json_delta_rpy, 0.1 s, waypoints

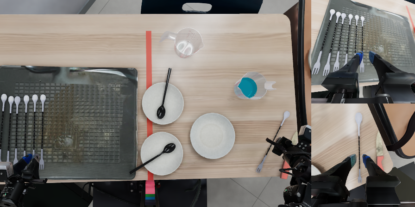R 231 -453 46, 32 -17 -93, -46 -89 0, 16. L 180 368 67, 77 -13 -63, 1 -98 21, 16. Camera 295 11 857, 7 -4 -100, 1 -100 4

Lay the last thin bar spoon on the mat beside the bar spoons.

{"right": {"position": {"x": -1.1, "y": 3.4, "z": -28.1}, "rotation": {"roll": 1.2, "pitch": 0.2, "yaw": -0.4}, "grip": 0.18}, "left": {"position": {"x": -0.3, "y": -0.5, "z": -0.4}, "rotation": {"roll": 0.5, "pitch": 0.4, "yaw": -0.1}, "grip": 0.18}}
